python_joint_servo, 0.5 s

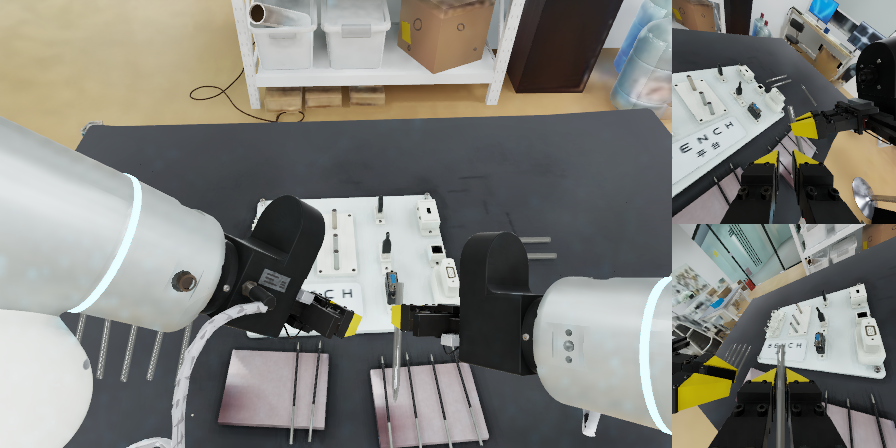R joints -30 -43 26 132 -151 64 116, 446 -48 133, 50 59 -64, 29 -81 -52, 8. L joints -3 -34 4 132 28 84 13, 430 17 154, 17 -64 -75, -66 -64 40, 14. Camera 182 24 592, 66 0 -75, -1 -100 -1
right.servo_j([-0.528, -0.755, 0.448, 2.306, -2.633, 1.119, 2.027])
right.gripper.move(0.008)
left.servo_j([-0.059, -0.602, 0.076, 2.305, 0.497, 1.467, 0.233])
left.gripper.move(0.014)

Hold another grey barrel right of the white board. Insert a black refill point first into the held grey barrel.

right.servo_j([-0.320, -0.559, 0.525, 2.349, -1.697, 0.703, 2.201])
right.gripper.move(0.000)
left.servo_j([-0.057, -0.626, -0.107, 1.968, 0.607, 0.633, 0.939])
